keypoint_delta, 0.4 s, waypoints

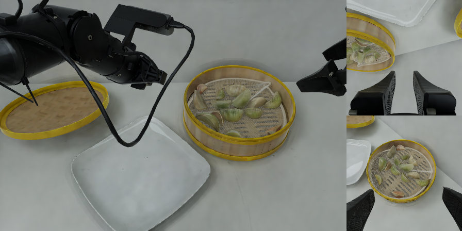R 255 314 419, -51 71 48, 66 -3 75, 100. L -65 339 434, 27 76 59, -90 -1 43, 27. Camera 531, -1 72 70, 100 2 0

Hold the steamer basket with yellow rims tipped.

R511558580484479451436489484 L557564547506514480496513480
